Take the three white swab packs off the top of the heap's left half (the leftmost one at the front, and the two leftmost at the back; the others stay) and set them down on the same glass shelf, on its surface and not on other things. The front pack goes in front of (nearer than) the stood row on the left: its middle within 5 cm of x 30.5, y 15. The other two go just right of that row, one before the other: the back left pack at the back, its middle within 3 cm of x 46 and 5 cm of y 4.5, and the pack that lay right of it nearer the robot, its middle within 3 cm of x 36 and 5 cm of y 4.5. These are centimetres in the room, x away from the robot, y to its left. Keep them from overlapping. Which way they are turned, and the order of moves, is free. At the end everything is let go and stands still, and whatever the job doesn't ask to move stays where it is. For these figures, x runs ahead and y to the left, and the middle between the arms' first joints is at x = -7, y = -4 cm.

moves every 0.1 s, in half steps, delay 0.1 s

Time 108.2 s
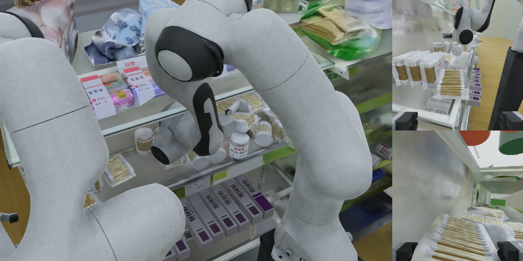C540 R519680494559502581580489441077e505571404 L400687381568541560567499425077e423563365

R503494499512504509500
R503492499513504511500
R503490499514504509500
R504490499512506509500
R503492499511506504500
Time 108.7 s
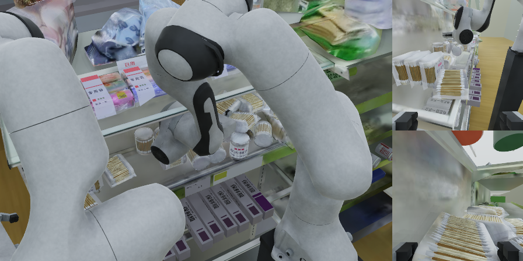C540 R519680494559502581581497441077e505571404 L400687381568541560567499425077e423563365

R503492499508506501500
R502494501506506500500
R500494500505504498500
R500494500505504498500
R500494500505504498500
R500494500505504498500
R500494500505504498500
R500494500505504498500
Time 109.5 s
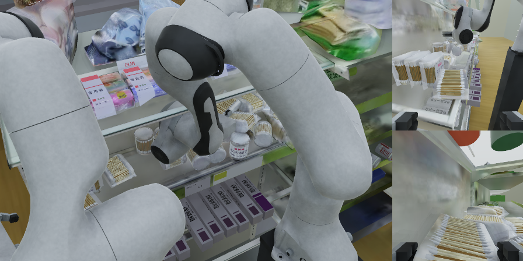C540 R519679494559501581581500441077e505571404 L400687381568541560567499425077e423563365

R500496500503504499500
hold
hold
hold
hold
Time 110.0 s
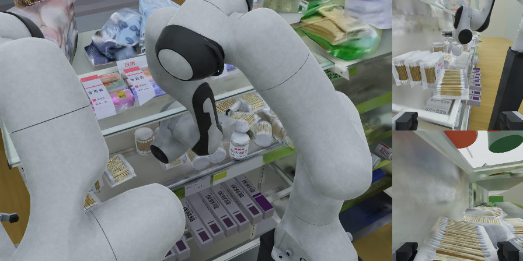C540 R519679494561500579579501439077e505571404 L400687381568541560567499425077e423563365

hold
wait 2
R498492499502500494500
R498482499505500491500
R500474500507502488500
R500472500507502488500
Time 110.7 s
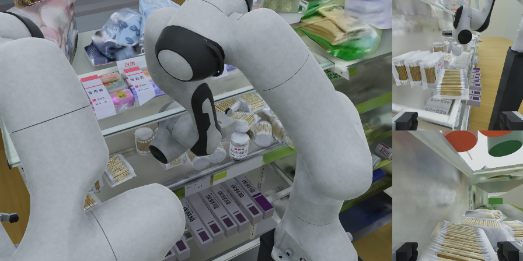C540 R519677494561498579579500439077e505571404 L400687381568541560567499425077e423563365

R502476501504502489500
R504482499503504492500
R512488496499506496500
R520492490499508497500
R526496488497508501500
